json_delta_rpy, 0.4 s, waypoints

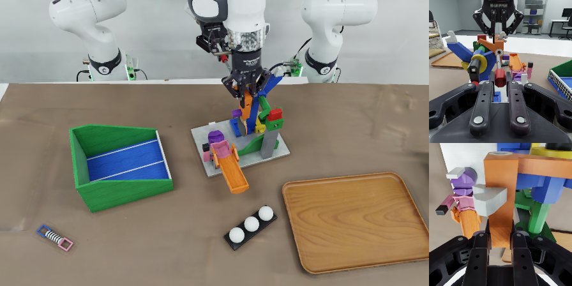R 403 75 204, 24 9 -97, -30 95 1, 23. L 206 16 198, 95 25 -16, 25 -97 0, 18. Camera 1030 -45 896, -58 3 -82, 2 100 2

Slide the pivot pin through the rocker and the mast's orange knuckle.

{"right": {"position": {"x": 2.0, "y": -3.1, "z": 1.9}, "rotation": {"roll": -0.3, "pitch": -0.6, "yaw": 0.0}, "grip": 0.00}, "left": {"position": {"x": 0.2, "y": -0.1, "z": 0.2}, "rotation": {"roll": 0.2, "pitch": 0.2, "yaw": 0.2}, "grip": 0.00}}
